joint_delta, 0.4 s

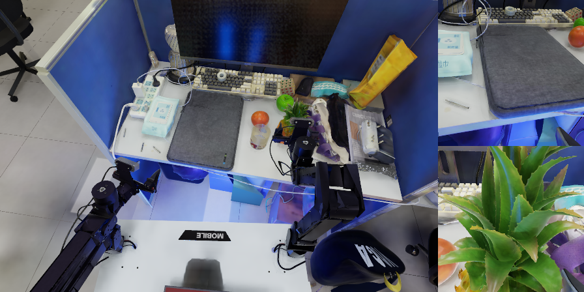R joints -2 91 27 55 0 0, 426 -330 135, 98 -6 -19, -6 -100 1, 87. L joints -16 17 1 3 10 -3, 237 210 128, 88 -42 -24, -40 -91 12, 88. Camera -130 -48 883, 52 1 -85, 2 -100 0

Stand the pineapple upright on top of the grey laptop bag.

R501575589490499500460
